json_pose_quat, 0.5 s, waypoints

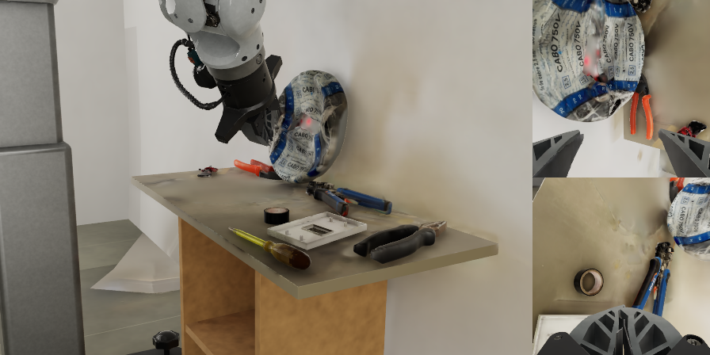R 291 -221 140, 51 48 -71, 70 25 67, 0. L 404 126 260, 47 1 -88, -88 -1 -47, 58. Camera -92 -944 247, 46 87 -20, 89 -46 0
{"right": {"position": [0.291, -0.221, 0.140], "rotation": [0.096, 0.489, 0.785, 0.369], "gripper": 0.000}, "left": {"position": [0.404, 0.126, 0.260], "rotation": [0.176, -0.690, 0.681, -0.168], "gripper": 0.058}}

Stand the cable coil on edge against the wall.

{"right": {"rotation": [0.097, 0.489, 0.785, 0.369]}, "left": {"position": [0.391, 0.135, 0.262], "rotation": [0.177, -0.691, 0.680, -0.168], "gripper": 0.059}}
